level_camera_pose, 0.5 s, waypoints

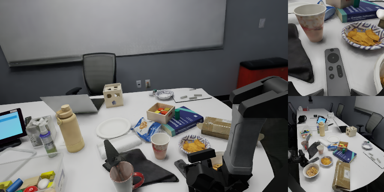R 142 608 487, -22 47 86, 97 1 24, 56. Camera 620, -4 41 91, 100 10 0
R536652372478547586597501524056

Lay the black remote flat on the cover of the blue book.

R536652372478547586597500524054
